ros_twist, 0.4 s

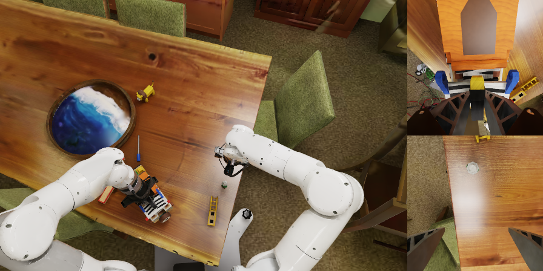R 436 -158 172, 15 0 -99, 37 93 5, 78. L 281 163 193, -15 -21 -97, 59 -80 9, 14. Camera 55 -39 1285, 41 -1 -91, -4 -100 -1

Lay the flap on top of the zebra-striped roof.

right_twist: {linear: {x: 0.001, y: 0.000, z: 0.000}, angular: {x: 0.00, y: 0.00, z: 0.00}}
right_gripper: {position: 0.077}
left_twist: {linear: {x: 0.006, y: 0.000, z: -0.002}, angular: {x: -0.05, y: 0.04, z: 0.00}}
left_gripper: {position: 0.000}
